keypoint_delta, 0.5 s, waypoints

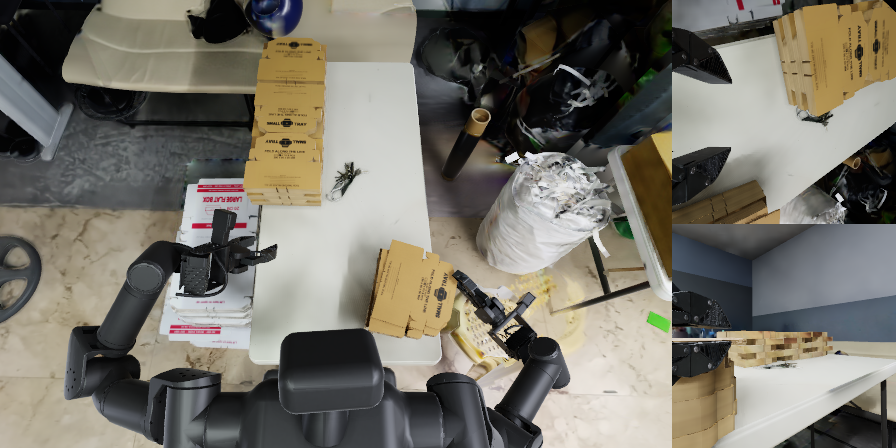R 373 1116 306, -63 0 78, 0 100 0, 15. L -188 961 351, 42 74 52, 89 -23 -39, 71. Camera 1241, 1 92 39, 100 -1 0

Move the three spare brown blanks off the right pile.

R500496500500516499500485499 L500500500496501502504499498
